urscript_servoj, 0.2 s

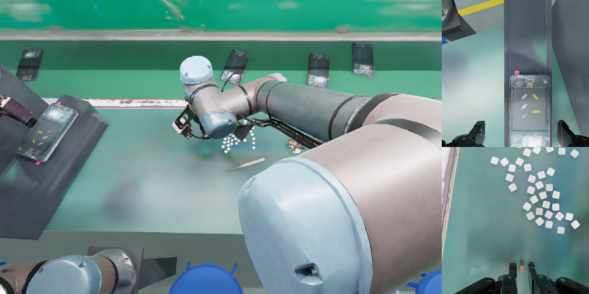R joints 115 -65 107 -131 -90 -73, 457 55 24, 0 0 -100, -99 -15 0, 16. L joints 98 -105 112 -97 -89 27, 359 495 263, 0 0 -100, 31 95 0, 88. Camera 71 -16 754, 41 2 -91, 2 -100 -1
servoj([2.0073, -1.1421, 1.8724, -2.2941, -1.5737, -1.2771]) # right
rq_move(207) # right
servoj([1.7146, -1.8255, 1.9461, -1.6892, -1.5601, 0.4707]) # left
rq_move(0) # left

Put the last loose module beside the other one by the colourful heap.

servoj([2.0082, -1.1352, 1.8782, -2.3086, -1.5748, -1.2611]) # right
